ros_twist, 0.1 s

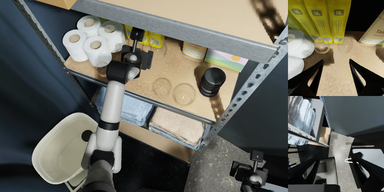R 359 -287 -219, 56 -7 -83, -13 -99 0, 89. L 685 192 103, 78 -16 -60, -21 -98 -1, 72. Base. Camera 169 67 743, 45 12 -88, 14 -99 -7

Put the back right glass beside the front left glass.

right_twist: {linear: {x: 0.000, y: 0.000, z: 0.000}, angular: {x: 0.00, y: 0.00, z: 0.00}}
right_gripper: {position: 0.089}
left_twist: {linear: {x: 0.075, y: -0.157, z: -0.016}, angular: {x: 0.00, y: -0.04, z: 0.00}}
left_gripper: {position: 0.074}
cmd_vel: {linear: {x: 0.000, y: 0.000}, angular: {z: 0.00}}
